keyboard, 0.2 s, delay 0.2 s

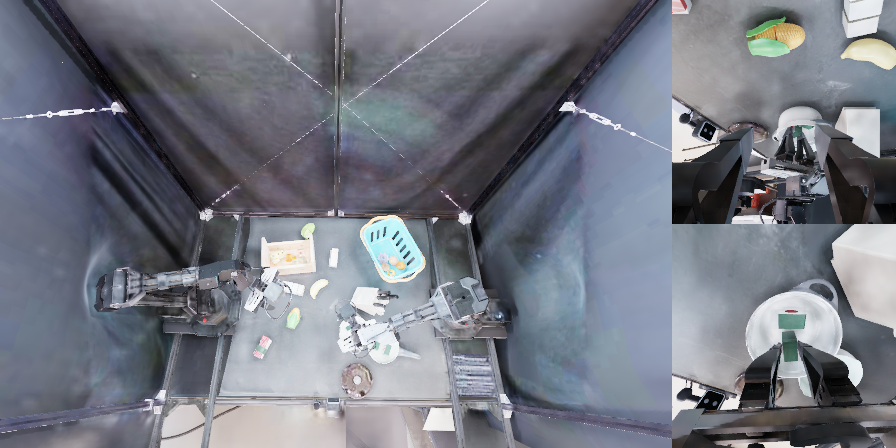R 90 1220 129, -6 99 11, 87 0 49, 22. L -180 1061 231, 52 82 -25, 43 0 90, 45. Camera 1258, 1 90 44, 100 -1 0

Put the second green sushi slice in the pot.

R> r1 w1 z15 L> x1
